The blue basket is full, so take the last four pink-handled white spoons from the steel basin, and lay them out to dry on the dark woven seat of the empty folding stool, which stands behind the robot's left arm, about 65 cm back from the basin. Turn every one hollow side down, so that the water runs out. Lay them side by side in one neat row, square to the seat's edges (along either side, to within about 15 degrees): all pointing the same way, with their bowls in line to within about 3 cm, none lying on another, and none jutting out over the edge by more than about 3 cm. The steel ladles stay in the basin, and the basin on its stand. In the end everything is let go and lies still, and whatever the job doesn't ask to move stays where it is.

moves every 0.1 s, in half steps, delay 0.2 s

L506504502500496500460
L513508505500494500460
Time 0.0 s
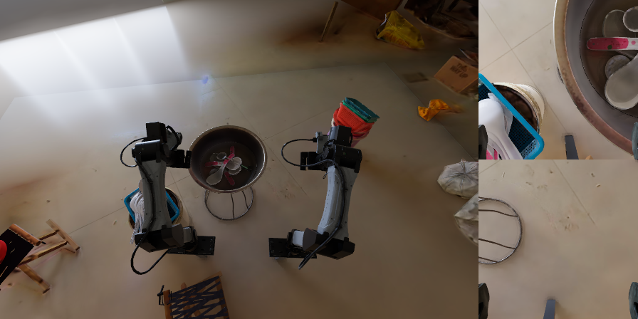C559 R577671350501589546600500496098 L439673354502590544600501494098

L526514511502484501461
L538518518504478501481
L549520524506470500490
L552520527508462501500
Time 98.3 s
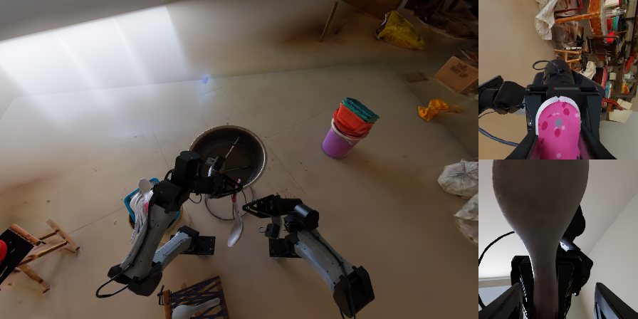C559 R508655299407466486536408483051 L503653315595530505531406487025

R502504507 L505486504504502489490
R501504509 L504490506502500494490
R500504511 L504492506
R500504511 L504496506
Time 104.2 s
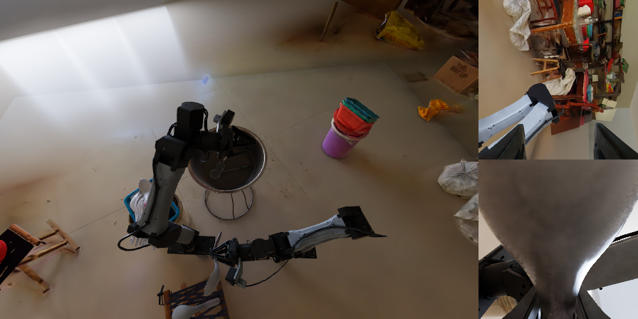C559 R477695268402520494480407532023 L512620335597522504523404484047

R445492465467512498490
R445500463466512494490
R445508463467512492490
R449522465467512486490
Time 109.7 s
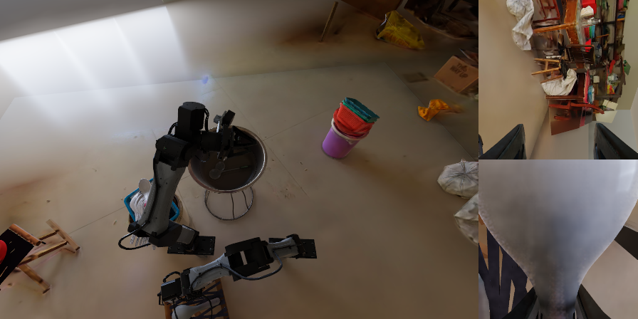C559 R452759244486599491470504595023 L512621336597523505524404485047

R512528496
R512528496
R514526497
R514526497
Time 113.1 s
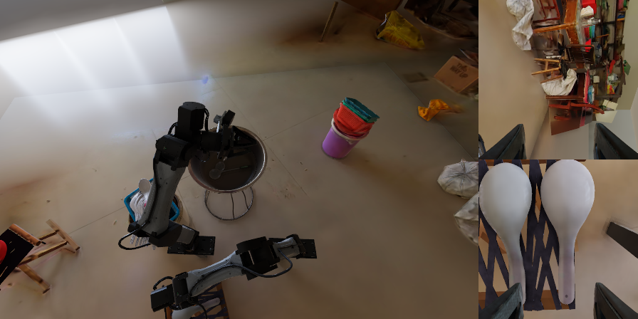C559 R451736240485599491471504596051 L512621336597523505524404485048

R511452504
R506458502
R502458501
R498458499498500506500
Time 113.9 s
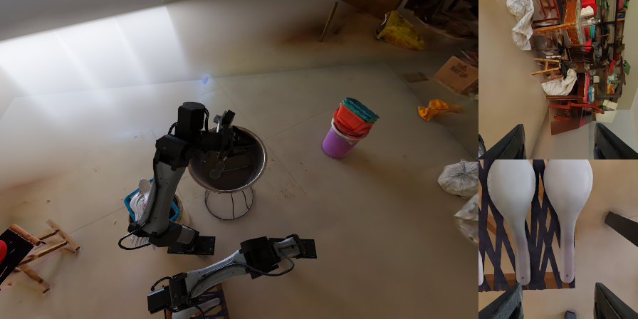C559 R454730240489599493471504596051 L512621336597523505524404485048

hold
R502508501
R502508501
R502508501
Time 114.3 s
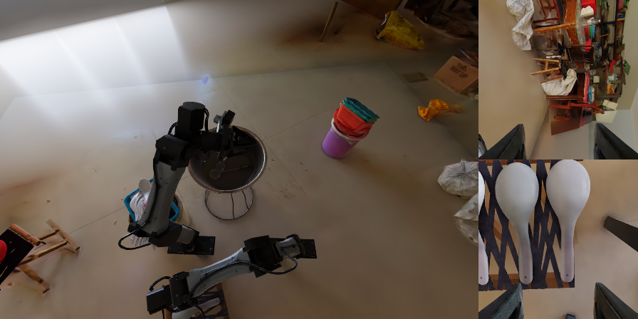C559 R453726240486599492471504596051 L512621336597523505524404485048

R502508501
R502506501
R502508501
R502506501
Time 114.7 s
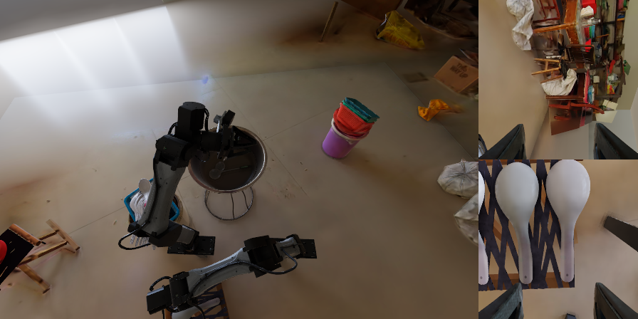C559 R453726240486599492471504596051 L512621336597523505524404485048

R502506501
R502506501
R502506501
R500506500
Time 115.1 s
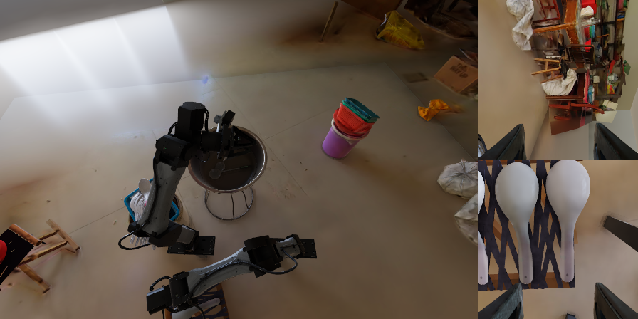C559 R453726240486599492471504596051 L512621336597523505524404485048

R500504500
R500504500
hold
hold
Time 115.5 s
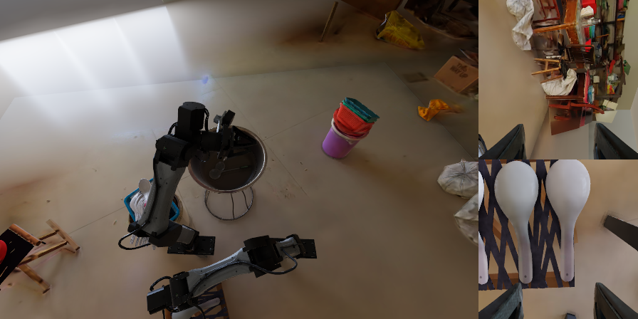C559 R453726240486599492471504596051 L512621336597523505524404485048

hold
hold
hold
hold
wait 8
done
